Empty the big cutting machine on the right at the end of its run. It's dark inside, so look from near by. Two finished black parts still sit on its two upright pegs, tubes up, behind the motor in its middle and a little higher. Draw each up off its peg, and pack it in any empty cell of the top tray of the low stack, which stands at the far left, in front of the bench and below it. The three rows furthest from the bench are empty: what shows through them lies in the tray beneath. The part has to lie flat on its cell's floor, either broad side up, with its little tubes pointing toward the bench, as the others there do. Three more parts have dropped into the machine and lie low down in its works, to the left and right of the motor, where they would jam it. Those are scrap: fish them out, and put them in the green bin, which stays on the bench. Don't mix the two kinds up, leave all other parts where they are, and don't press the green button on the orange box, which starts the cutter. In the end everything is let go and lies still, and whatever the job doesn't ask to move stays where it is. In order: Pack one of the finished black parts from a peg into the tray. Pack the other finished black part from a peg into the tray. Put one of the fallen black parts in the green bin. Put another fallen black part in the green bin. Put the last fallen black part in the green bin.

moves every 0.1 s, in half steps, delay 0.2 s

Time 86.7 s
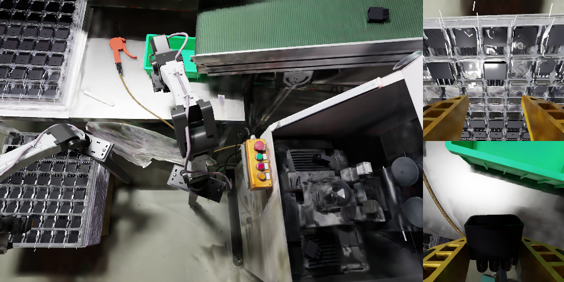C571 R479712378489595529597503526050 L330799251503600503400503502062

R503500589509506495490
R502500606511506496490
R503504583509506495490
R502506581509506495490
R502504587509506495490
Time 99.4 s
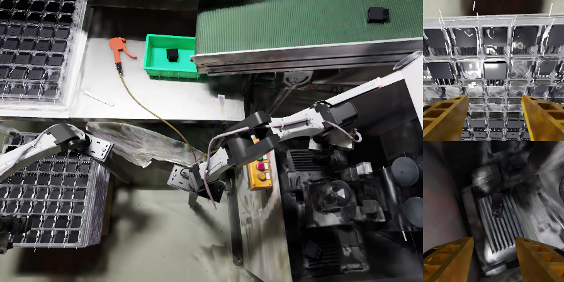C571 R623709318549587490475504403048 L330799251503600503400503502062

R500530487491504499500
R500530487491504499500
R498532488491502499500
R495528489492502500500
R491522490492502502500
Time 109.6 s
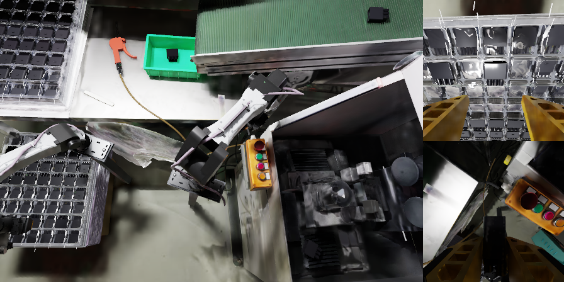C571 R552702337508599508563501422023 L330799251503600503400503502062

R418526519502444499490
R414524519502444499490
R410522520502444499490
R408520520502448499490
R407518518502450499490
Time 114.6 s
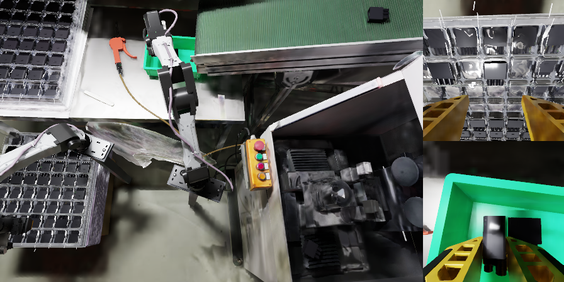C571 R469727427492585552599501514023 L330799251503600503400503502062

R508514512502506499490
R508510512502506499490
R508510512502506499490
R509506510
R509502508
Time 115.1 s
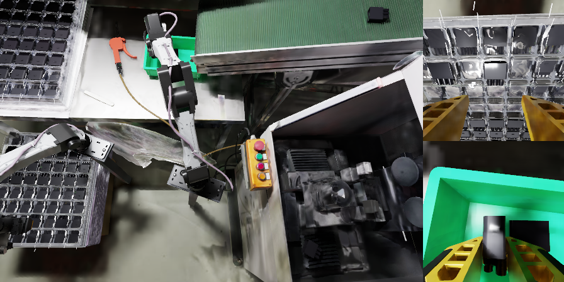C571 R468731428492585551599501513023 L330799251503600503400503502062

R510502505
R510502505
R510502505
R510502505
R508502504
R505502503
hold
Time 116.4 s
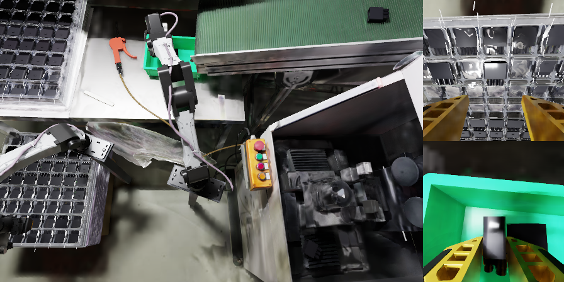C571 R470732430494585553599501511030 L330799251503600503400503502062

R499496496
R497496499
R498450482504496501500
R498404467506492500500
R499372437506490500500
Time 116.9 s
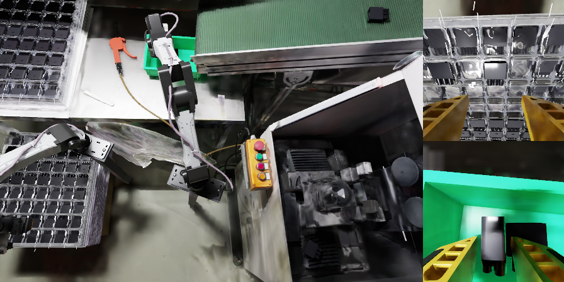C571 R470732429494585552599500510037 L330799251503600503400503502062

R498344419511486503500
R501376408507484502500
R501426401498484501500
R498476394489484497500
R492498414489484497500
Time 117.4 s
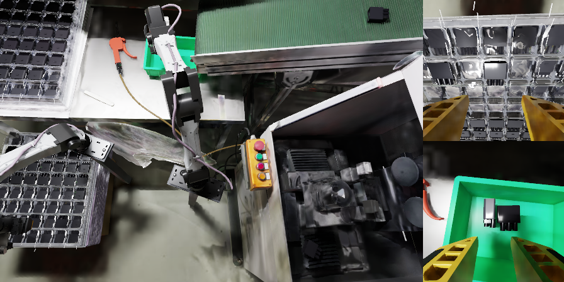C571 R473712418494584554599500512037 L330799251503600503400503502062

R488496414489484499500
R488486407492484500500
R493482395490484501500
R489480418494484502500
R491484417492484502500
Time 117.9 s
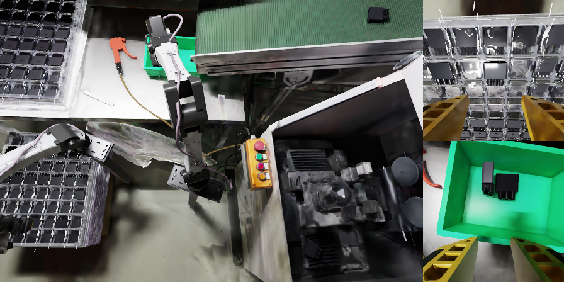C571 R476713403495589545599498515037 L330799251503600503400503502062

R492494406490484501500
R495496390487484500500
R490490415492484500500
R495490418492486502500
R501494410488488502500
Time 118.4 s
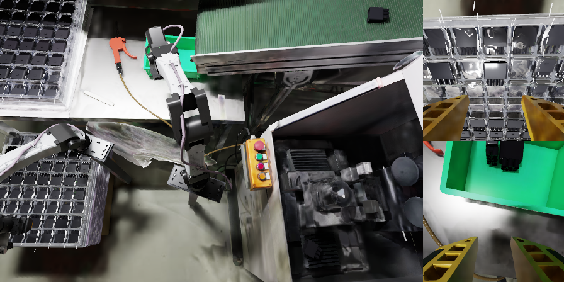C571 R478712386495593538598498520037 L330799251503600503400503502062

R506498393485488500500
R498492419490488503500
R512494425490492503500
R527500420489498504500
R543504409486500502500
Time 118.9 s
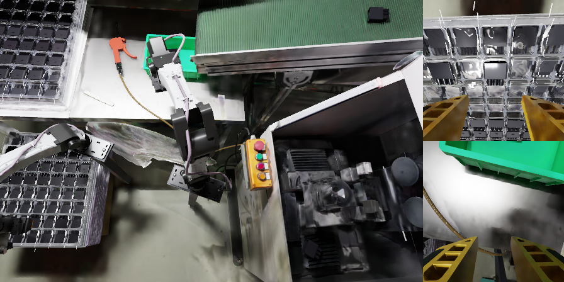C571 R480711373495595531598498522037 L330799251503600503400503502062

R532500434490500503500
R542500447492506502500
R555506449490510503500
R574508441488516502500
R551504455492508502500
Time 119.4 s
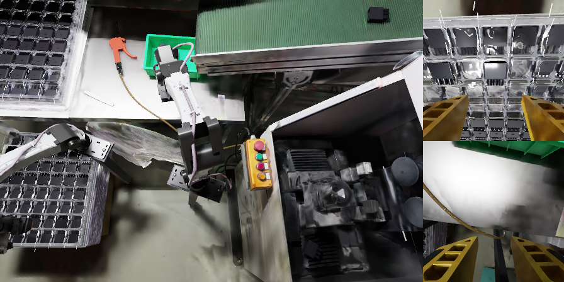C571 R489710362498597524598498517037 L330799251503600503400503502062

R551502461495510504500
R559504461493514504500
R575506458491522505500
R550506466495512504500
R548506466495514504500
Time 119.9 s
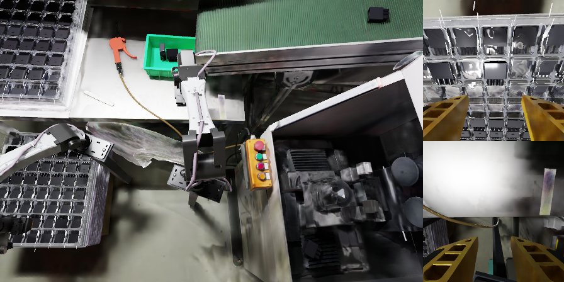C571 R506710356502598519600498499037 L330799251503600503400503502062

R555504462495516506500
R569502458495522506500
R568500456495524506500
R565500454495524506500
R560500456497522505500
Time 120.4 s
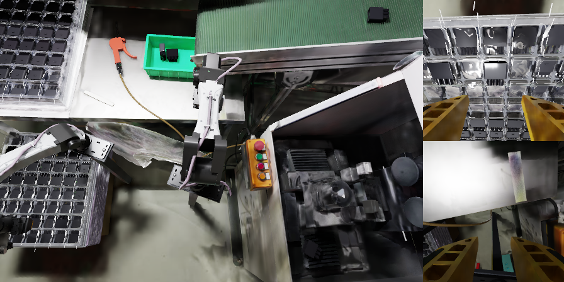C571 R520709352505599516598498481037 L330799251503600503400503502062

R560496456499522504500
R559494454499524504500
R554492458501522504500
R555488460503524503510
R556482459505524503510
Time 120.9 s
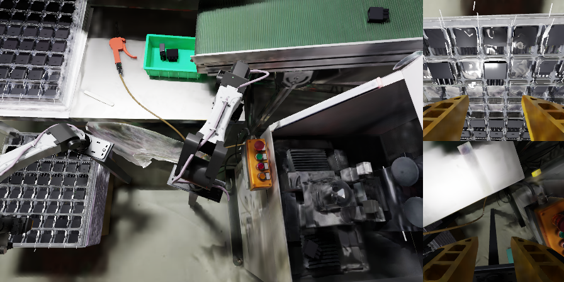C571 R536709345507599510591498458037 L330799251503600503400503502062

R553478462505524503505
R554476464507522502507
R555478462507524502507
R553482461506522500500
R550484457504522501507
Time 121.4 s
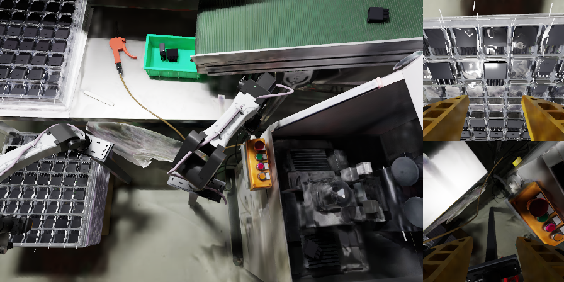C571 R551707335509599508578498438051 L330799251503600503400503502062

R548484452503524503506
R548484452503524503500
R545484448504524501507
R542484445504524501507
R539484444504522501500
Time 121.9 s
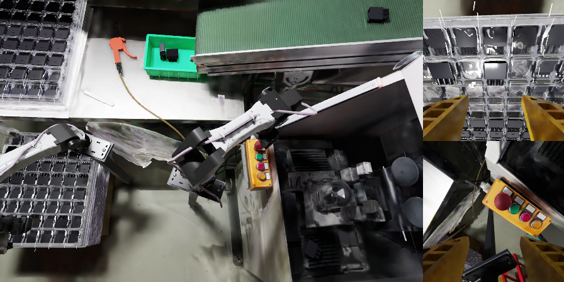C571 R563704323511599505561497421060 L330799251503600503400503502062

R538486440504522501506
R535486437504522501506
R533486437504524501500
R531484438504524501507
R530486436505524503507
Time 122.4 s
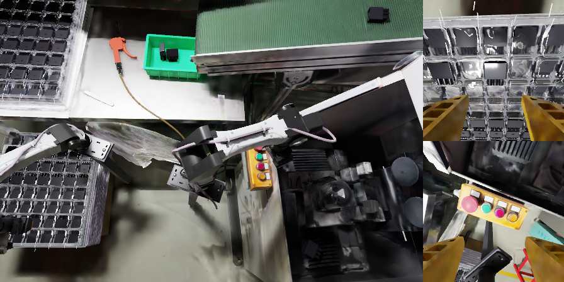C571 R573701308513599502541497409071 L330799251503600503400503502062

R532486434505524503500
R519490461506512500500
R518492463506510500500
R521490454508514500500
R530490436506522500500
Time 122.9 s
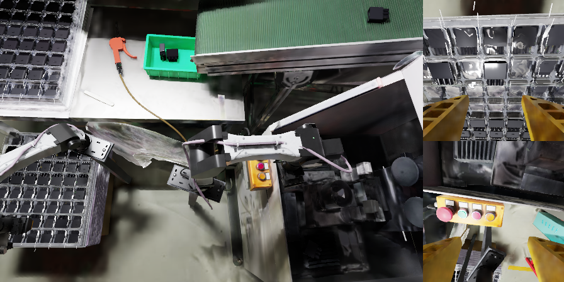C571 R580699294512599500521497402077 L330799251503600503400503502062

R520492456506514500500
R520494458508512500500
R522494451508514500500
R530494436508520500500
R522498456508512500500
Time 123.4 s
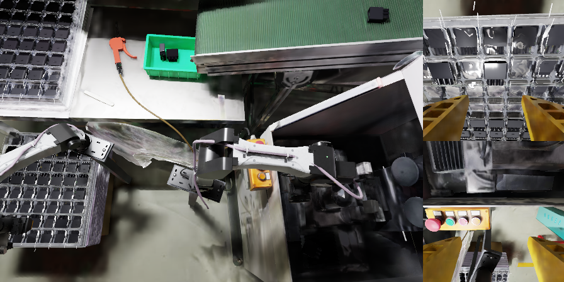C571 R585697281511599499504498400077 L330799251503600503400503502062

R522500456510512499500
R524500450510512499500
R530502436510516499500
R522502457510510499500
R522506457510508497500
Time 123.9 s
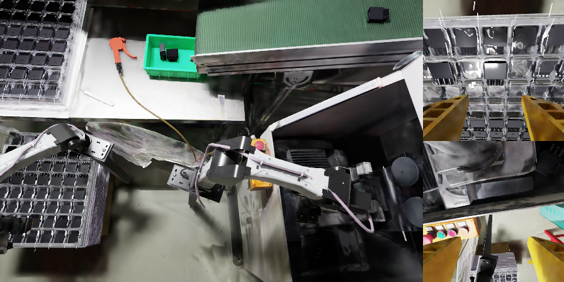C571 R592697264511599499486501401077 L330799251503600503400503502062

R525508452511510496500
R529512439512512498500
R522512457510508499500
R525516461510506497500
R531518457511506496500
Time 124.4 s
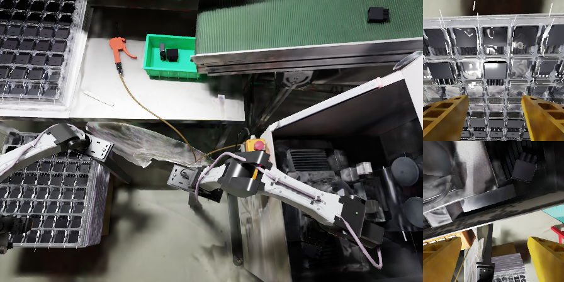C571 R597699252511599501475503403077 L330799251503600503400503502062

R535526443513508496500
R525524461511506496500
R530530468511502496500
R538530467513502494500
R542540460515502493500
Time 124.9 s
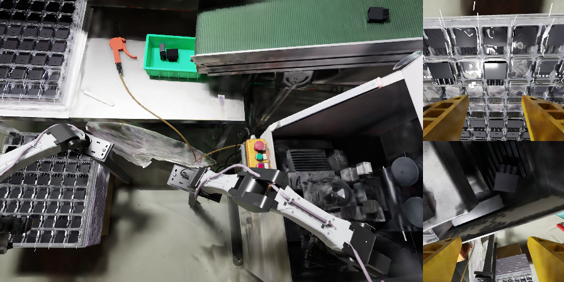C571 R602705240511599503466507406077 L330799251503600503400503502062

R528536470513502496500
R526534482511498496500
R529526491511496495500
R527526494511496495500
R522526495511496496500
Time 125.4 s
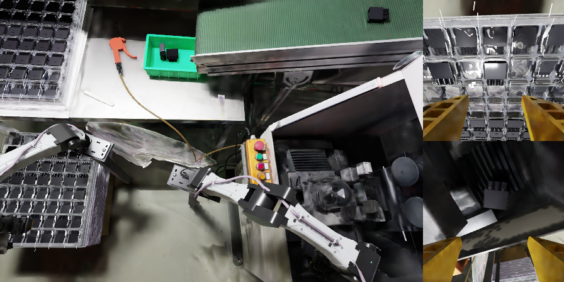C571 R608712231512599507461511408077 L330799251503600503400503502062

R518522497509496495500
R516516499509496495500
R513512502509496495500
R515512502507496496500
R513514502507496496500
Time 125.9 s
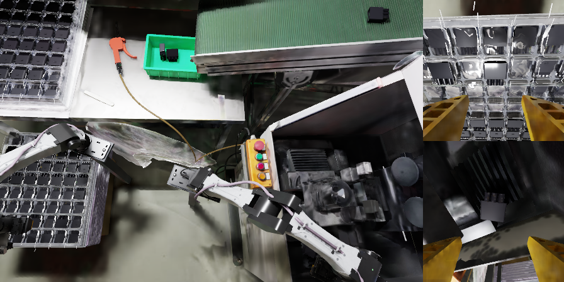C571 R612717228513599509460514409077 L330799251503600503400503502062

R513516500507496496500
R509512503508496498500
R508510504508496498500
R507510502507496496500
R505510503507496496500
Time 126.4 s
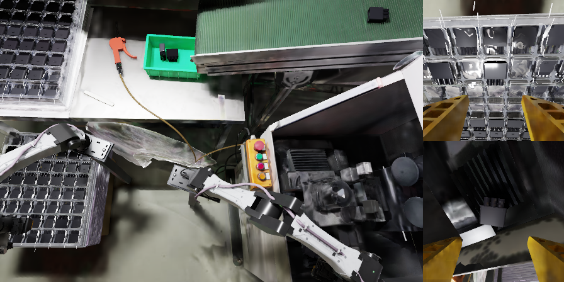C571 R613718227513599510460515409077 L330799251503600503400503502062

R503510503507496496500
R503510501505496496500
R502510499506496498500
R499510498
R499510496
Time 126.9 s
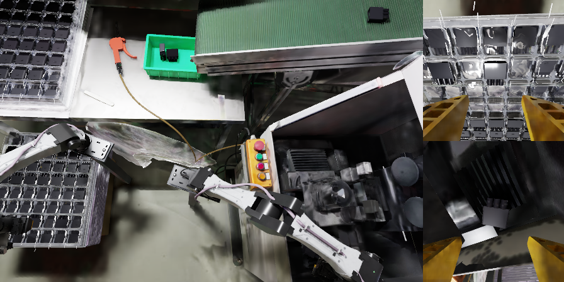C571 R614718228514598512462517409077 L330799251503600503400503502062

R496506495
R496504493
R495504491
R495504491
R497528499501512502506
R497554505501520502506
R493568511501526504500
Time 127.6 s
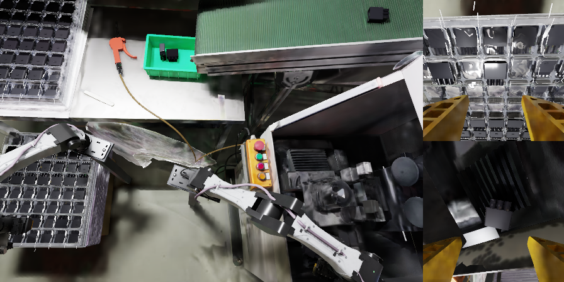C571 R615719229515598514464518408078 L330799251503600503400503502062

R481550521502526508500
R496508526499516503500
R504492532496508499500
R510488532495504497500
R506482534
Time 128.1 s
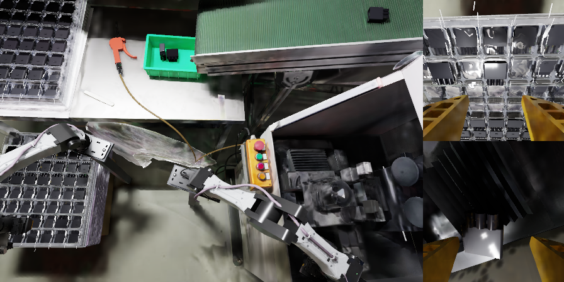C571 R613736226515598514452520415082 L330799251503600503400503502062

R510476531495500497500
R513478529493498498500
R513480529493496498500
R513484529496496499500
R511488530
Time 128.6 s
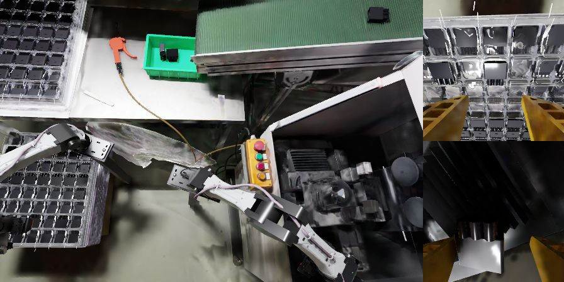C571 R614739226516598513449520416082 L330799251503600503400503502062

R513492529
R513494529
R512494532
R510494532
R510494532
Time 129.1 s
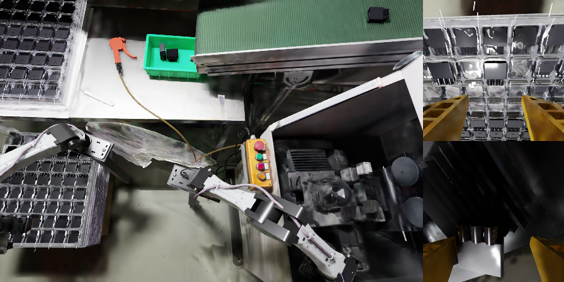C571 R614740226517598512449520416082 L330799251503600503400503502062

R510492532
R510492532
R506494527
R505492524
R504488513
R503484501
R501482496
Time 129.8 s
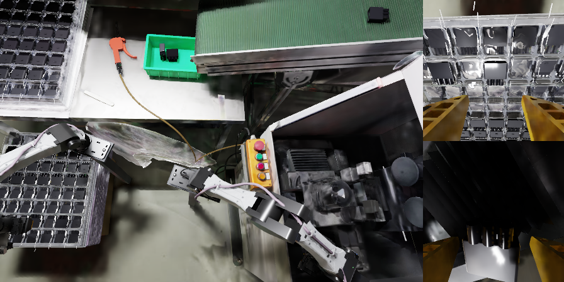C571 R615741229515598514450519416082 L330799251503600504400503502062

R503482495
R503482497
R503484497
R501486497
R502492499
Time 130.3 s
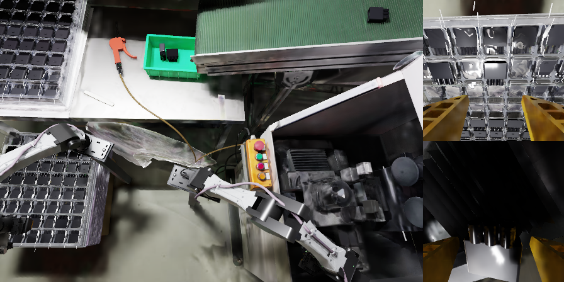C571 R615740229515598513450518415082 L330799251503600504400503502062

hold
hold
hold
R500502500500500500460
R500502500500500500460
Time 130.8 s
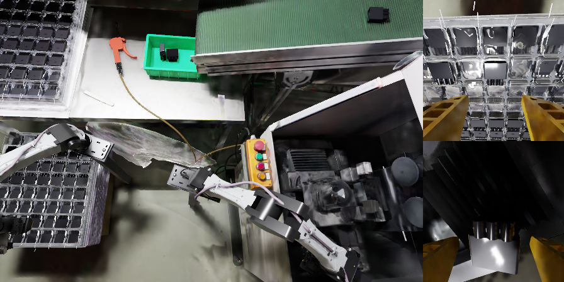C571 R615739229516598512450518415082 L330799251503600504400503502062

R500502500500500500460
R500502500500500500460
R500502500500500500460
R500502500500500500460
hold
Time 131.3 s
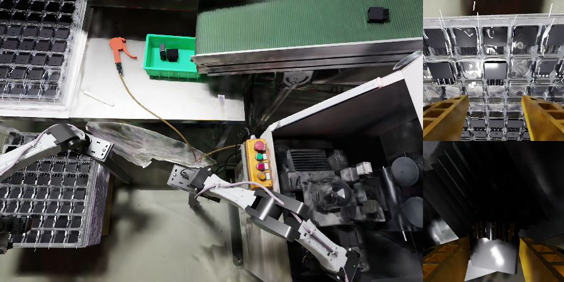C571 R615739229516598512450518415052 L330799251503600504400503502062

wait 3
R491474499
R484446495
R478414496497498499490
R483388493494496494490
R479364500486490490490
R469354510484484488490
R457358530481478491490
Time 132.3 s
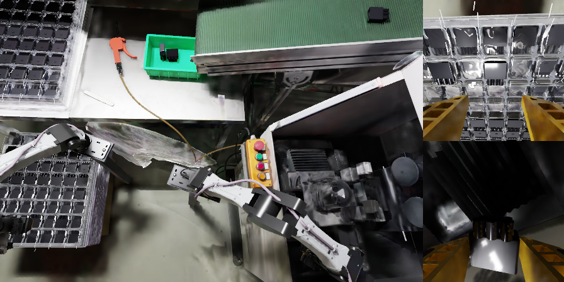C571 R610730232512598514450518415052 L330799251503600504400503502062

R449372545482474495490
R445400574484468501490
R448422596487464504490
R459450597489466505490
R468468585490468503490
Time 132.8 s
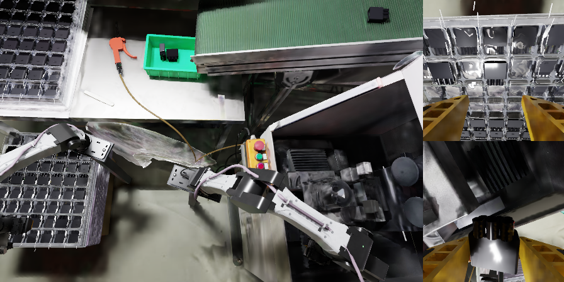C571 R600702241515599506462511408052 L330799251503600504400503502062

R471480576493472504490
R479490553495480504490
R479492555495480504490
R473494563495478504490
R469494577494474502490
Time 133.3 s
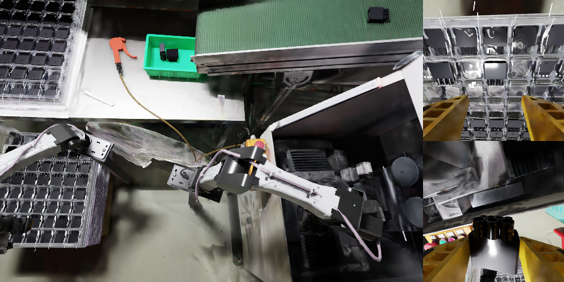C571 R594695259513599504480507402052 L330799251503600504400503502062

R478492557496480501490
R477494555494480500490
R475502560494476502490
R469504575494472502490
R479500553496480499490
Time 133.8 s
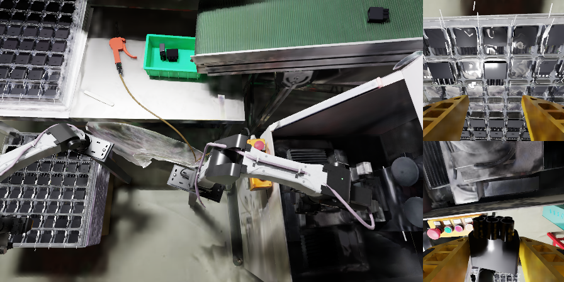C571 R589694273512599503495504400052 L330799251503600504400503502062

R478502551496480499490
R476506556496476499490
R468510573496472501490
R477506553496480501490
R477508553496480501490
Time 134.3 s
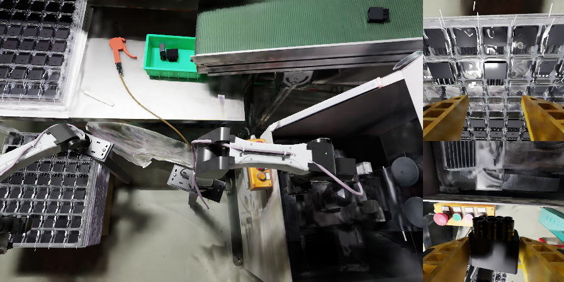C571 R583695287512599503513502401052 L330799251503600504400503502062

R474512558496478501490
R468514571498472501490
R479508546497482499490
R479510546498482501490
R474514556498478501490
